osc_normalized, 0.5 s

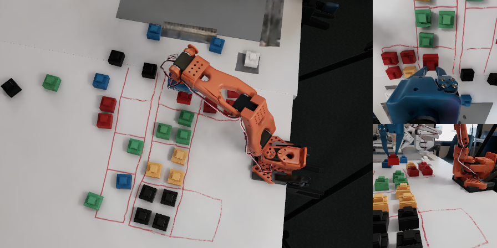R 211 -113 78, -1 -2 -100, 100 -6 -1, 15. Camera 150 212 896, 4 -29 -96, -99 -15 0

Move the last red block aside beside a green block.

[-0.034, -0.092, -0.144, 0.004, 0.006, 0.026, 1.00]
